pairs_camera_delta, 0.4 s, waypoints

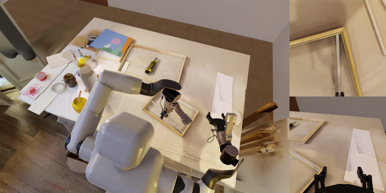R 410 107 969, 9 -64 76, 99 9 -5, 71. L 137 120 1064, 1 54 84, -78 53 -34, 5. Camera 985, -1 -54 -84

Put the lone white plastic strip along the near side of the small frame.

L: position x=-8 y=+12 z=-2 rotation rx=-0.1 ry=-3.4 rz=-5.1 grip=-5
